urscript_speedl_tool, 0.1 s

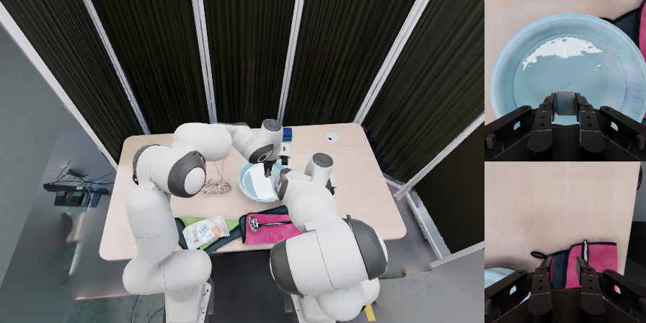R 266 1050 495, 1 100 1, 10 1 -99, 30. L 110 1049 645, 1 100 0, -7 0 -100, 24. Camera 1186, -1 83 56, 100 1 0

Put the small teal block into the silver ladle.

speedl(in_tool([0.207, -0.053, -0.024, 0.00, 0.00, 0.00]), a=5) # right
rq_move(166) # right
speedl(in_tool([0.048, 0.238, 0.008, 0.00, 0.02, -0.21]), a=5) # left
rq_move(254) # left
